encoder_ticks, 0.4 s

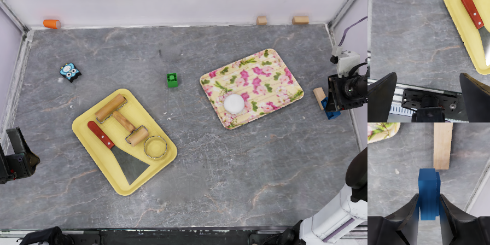R joints -26 118 96 -53 -12 -36, 393 -477 72, 31 9 -95, 21 -98 -2, 24. L joints 13 54 71 -72 2 2, 191 344 242, 56 9 -82, 18 -98 1, 84. Camera 64 -39 817, 35 2 -94, 0 -100 -2
1751,3394,3141,1441,1907,1635,24,2192,2666,2858,1229,2069,2067,84

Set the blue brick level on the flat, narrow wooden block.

1764,3428,3197,1427,1923,1656,0,2192,2666,2858,1229,2069,2067,85
